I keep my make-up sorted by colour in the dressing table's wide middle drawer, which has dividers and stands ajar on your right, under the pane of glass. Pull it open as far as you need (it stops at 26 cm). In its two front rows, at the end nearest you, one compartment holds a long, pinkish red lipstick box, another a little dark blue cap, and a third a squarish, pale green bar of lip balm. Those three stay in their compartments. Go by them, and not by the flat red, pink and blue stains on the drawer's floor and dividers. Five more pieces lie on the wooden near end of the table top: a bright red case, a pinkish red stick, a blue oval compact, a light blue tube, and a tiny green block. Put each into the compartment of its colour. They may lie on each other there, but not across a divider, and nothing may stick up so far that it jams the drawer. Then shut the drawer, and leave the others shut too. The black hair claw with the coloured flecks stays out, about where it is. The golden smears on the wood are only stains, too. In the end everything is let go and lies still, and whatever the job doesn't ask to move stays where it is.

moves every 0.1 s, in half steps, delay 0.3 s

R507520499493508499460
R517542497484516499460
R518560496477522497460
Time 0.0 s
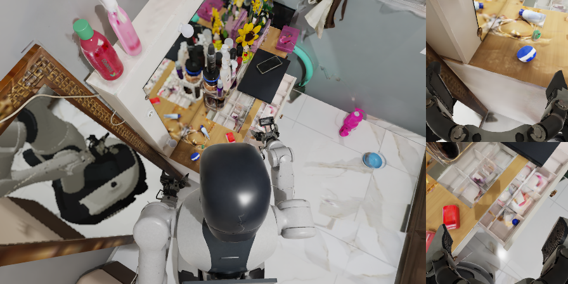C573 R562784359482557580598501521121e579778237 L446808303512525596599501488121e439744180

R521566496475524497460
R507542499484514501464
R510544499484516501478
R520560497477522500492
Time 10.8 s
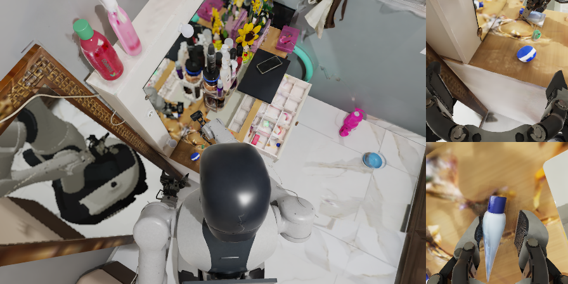C573 R482833374473590535581501559044e542754291 L446808303512525596599501488121e439744180

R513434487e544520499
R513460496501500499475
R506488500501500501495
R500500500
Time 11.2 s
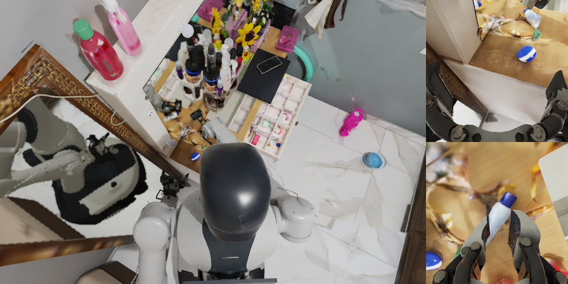C573 R482823372473590534581502559015e547758290 L446808303512525596599501488121e439744180

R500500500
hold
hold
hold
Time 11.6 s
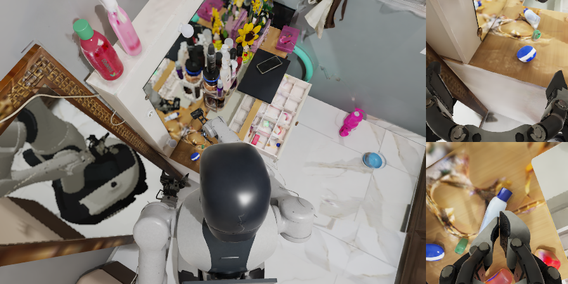C573 R483820372473590535581502559000e549759290 L446808303512525596599501488121e439744180

R500500494499512499540
R501500490497526497540
R499500484494530497540
R497500483493530499537
R497502489496522499524
R499504487496522499512
R503502486493530499500e491490508
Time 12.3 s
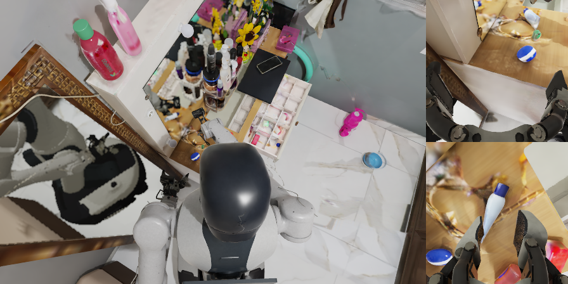C573 R485820371481591537590501543047e547759289 L446808303512525596599501488121e439744180

R499502487493522499500e497488511
R501498499500506497500
hold
hold
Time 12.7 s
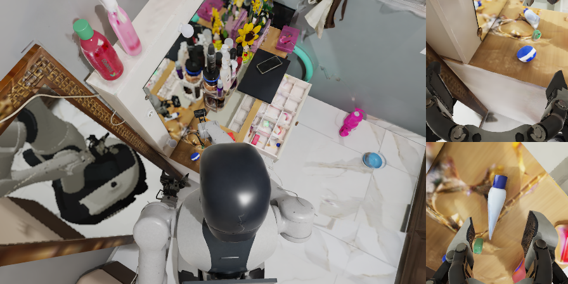C573 R485821368489593536597502525065e544758288 L446808303512525596599501488121e439744180

R503504500
hold
hold
hold
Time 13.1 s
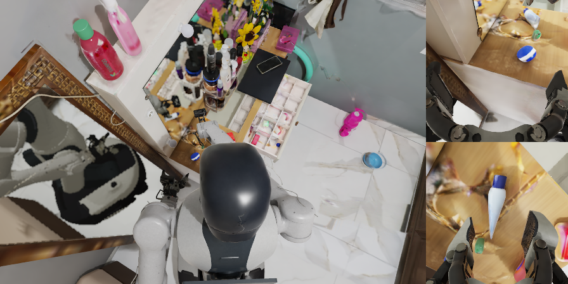C573 R485820368490593537597501524065e544758289 L446808303512525596599501488121e439744180

hold
R501522504
R501544510500502500500
R499550507
R494544506
R493534504
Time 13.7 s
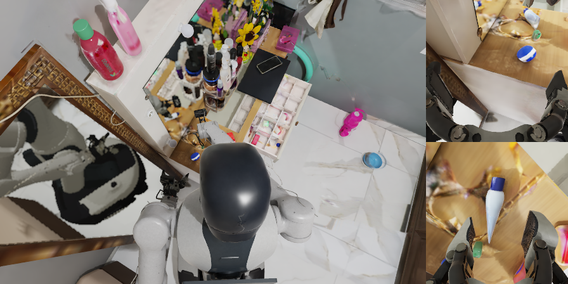C573 R485823369490592537597501524065e544757289 L446808303512525596599501488121e439744180

R494526503
R496512501499500501460
R496502499499500501460
R496498499500500500460
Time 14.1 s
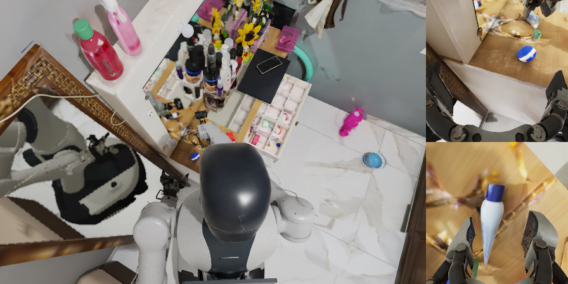C573 R485832370491592537597501523065e540755290 L446808303512525596599501488121e439744180

R496498499500500500460
R497498500500500500460
R499498501500500500460
R499478496
